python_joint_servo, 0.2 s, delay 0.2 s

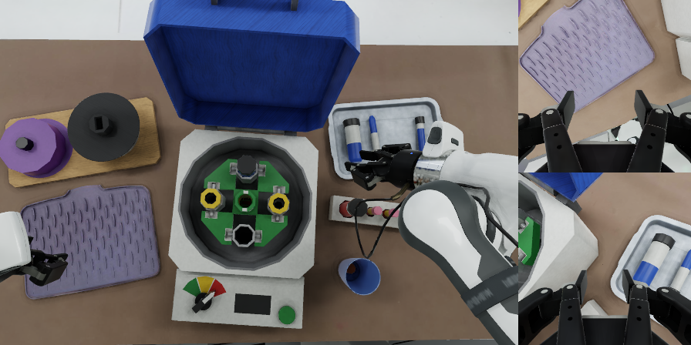R joints 28 1 -16 -129 45 146 -54, 583 -220 139, 29 47 -83, 57 -78 -25, 46. L joints -8 -29 -2 -129 -1 101 19, 400 359 272, -1 0 -100, -44 -90 0, 65. Camera 444 9 851, 16 -2 -99, 0 -100 2
right.servo_j([0.482, 0.017, -0.282, -2.246, 0.786, 2.546, -0.946])
right.gripper.move(0.046)
left.servo_j([-0.144, -0.503, -0.036, -2.258, -0.016, 1.763, 0.338])
left.gripper.move(0.065)

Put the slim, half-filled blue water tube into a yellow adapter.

right.servo_j([0.477, 0.026, -0.290, -2.240, 0.717, 2.555, -0.872])
